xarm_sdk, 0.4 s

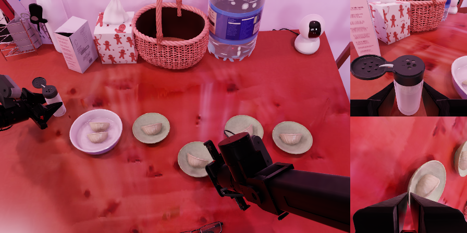R 360 -59 25, 48 38 -79, 61 50 61, 4. L 551 374 47, 69 -63 -36, -67 -74 0, 38. Camera 8 -18 708, 60 6 -79, 6 -100 -3
right.set_servo_cartesian([359.9, -59.0, 25.1, 142.2, 0.3, 129.0])
right.set_gripper_position(43)
left.set_servo_cartesian([551.4, 373.8, 47.1, -179.7, -68.8, -42.4])
left.set_gripper_position(366)

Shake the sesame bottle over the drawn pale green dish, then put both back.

right.set_servo_cartesian([359.9, -58.8, 25.0, 142.2, 0.3, 129.1])
right.set_gripper_position(0)
left.set_servo_cartesian([548.1, 371.0, 41.9, -180.8, -69.7, -43.0])
left.set_gripper_position(565)
